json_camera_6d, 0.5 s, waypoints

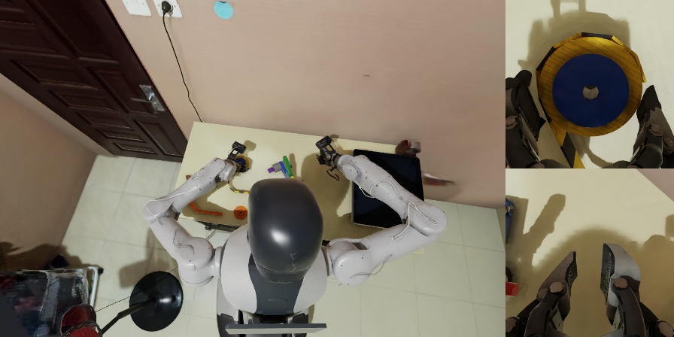R 341 -69 1195, -40 -27 88, 82 -53 21, 24. L -73 -21 1273, 26 -10 96, 87 45 -19, 97. Camera 1227, -1 -34 -94
{"right": {"position": [0.341, -0.069, 1.195], "rotation": [-0.405, -0.807, -0.430, 0.823, -0.527, 0.211], "gripper": 0.024}, "left": {"position": [-0.073, -0.021, 1.273], "rotation": [0.416, -0.886, -0.205, 0.871, 0.453, -0.190], "gripper": 0.097}}

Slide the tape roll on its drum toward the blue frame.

{"right": {"position": [0.341, -0.069, 1.195], "rotation": [-0.405, -0.807, -0.430, 0.824, -0.526, 0.212], "gripper": 0.024}, "left": {"position": [-0.074, -0.021, 1.278], "rotation": [0.414, -0.885, -0.212, 0.872, 0.452, -0.185], "gripper": 0.056}}
